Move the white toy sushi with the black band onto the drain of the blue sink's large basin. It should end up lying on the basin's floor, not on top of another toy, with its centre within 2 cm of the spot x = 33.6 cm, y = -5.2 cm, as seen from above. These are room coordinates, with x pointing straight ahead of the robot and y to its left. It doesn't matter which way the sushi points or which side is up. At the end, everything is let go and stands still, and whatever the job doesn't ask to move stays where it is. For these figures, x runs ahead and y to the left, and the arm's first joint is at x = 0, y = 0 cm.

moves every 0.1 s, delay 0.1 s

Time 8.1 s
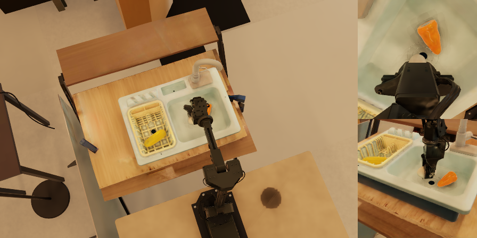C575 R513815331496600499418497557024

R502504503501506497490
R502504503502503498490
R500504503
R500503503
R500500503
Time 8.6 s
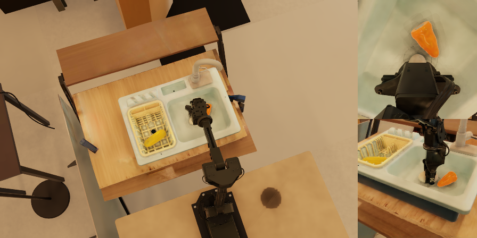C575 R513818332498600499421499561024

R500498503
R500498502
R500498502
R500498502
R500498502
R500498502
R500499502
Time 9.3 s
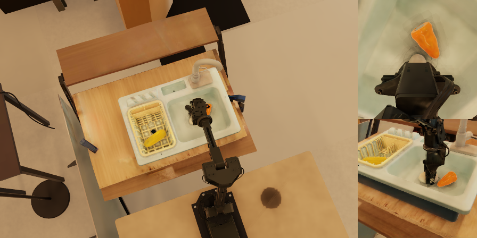C575 R513818332498600499421499562024

hold
R500499501500500500533
R500499501500500500533
R500499500500500500526
R500500500500500500506
hold
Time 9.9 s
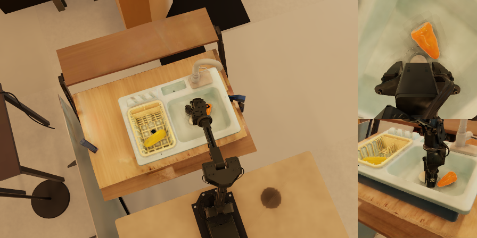C575 R513818332499600500421499562056

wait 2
R499486500
R499472499
R494460497
R490451498
R481453493
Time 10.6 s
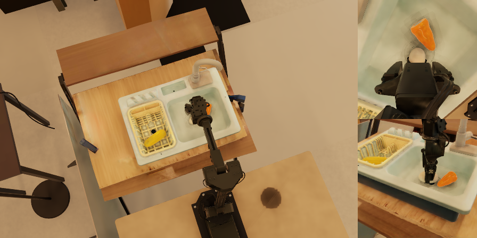C575 R512807330499600497421501562056

R475457489
R468464485
R463467484
R471478487
R482487491
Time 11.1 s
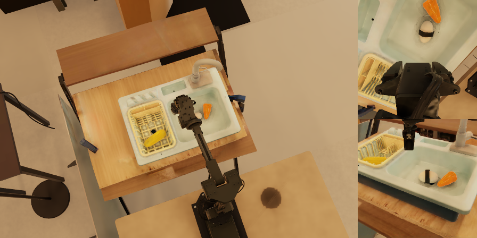C575 R498791324499600498421500562056

R490492494
R493493496
R493493496
R494493496
R494493496
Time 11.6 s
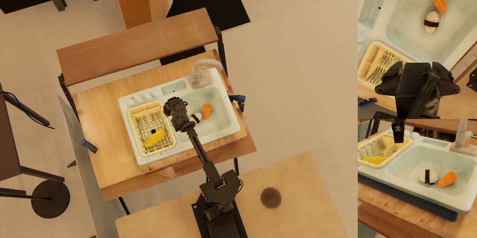C575 R494789322499600498421500561056

R495494497
R497496498
R499497498
R500497498
R501497499
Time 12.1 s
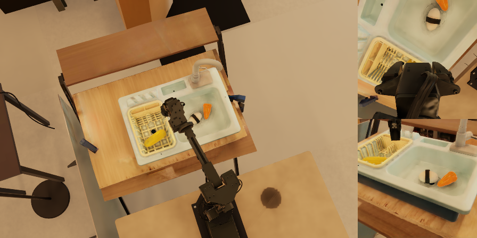C575 R493788322499600498421500561056

R501498499
R501497499
R500498499
hold
hold
hold
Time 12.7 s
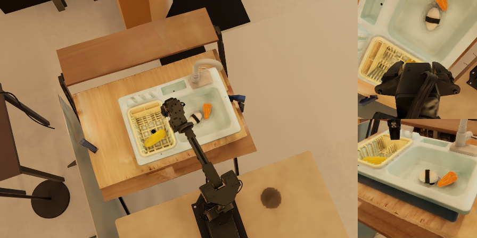C575 R493787321499600498421500561056

hold
hold
hold
hold
hold
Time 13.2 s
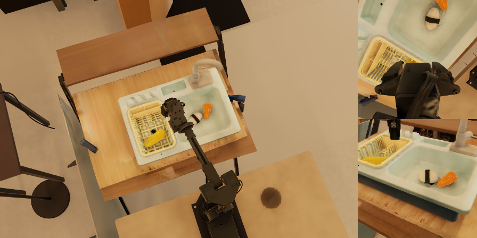C575 R493787321499600498421500561056

hold
hold
hold
hold
hold
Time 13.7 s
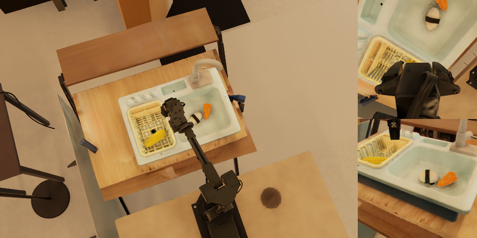C575 R493787321499600498421500561056

done
